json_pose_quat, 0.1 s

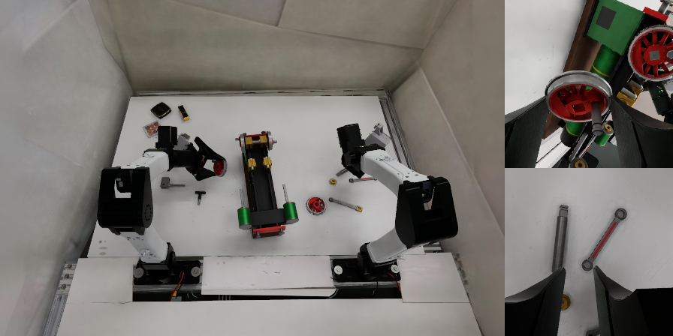R 335 -327 86, 45 -53 -72, -76 -64 -1, 32. L 342 167 96, 38 -69 -62, 42 -47 78, 66. Camera -178 44 953, 51 0 -86, -1 -100 0
{"right": {"position": [0.335, -0.327, 0.086], "rotation": [0.154, 0.841, -0.392, 0.340], "gripper": 0.032}, "left": {"position": [0.342, 0.167, 0.096], "rotation": [0.429, 0.854, 0.283, 0.078], "gripper": 0.066}}

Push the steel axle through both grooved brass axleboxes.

{"right": {"position": [0.353, -0.332, 0.085], "rotation": [0.223, 0.780, -0.420, 0.407], "gripper": 0.031}, "left": {"position": [0.349, 0.165, 0.123], "rotation": [0.538, 0.798, 0.265, 0.054], "gripper": 0.051}}
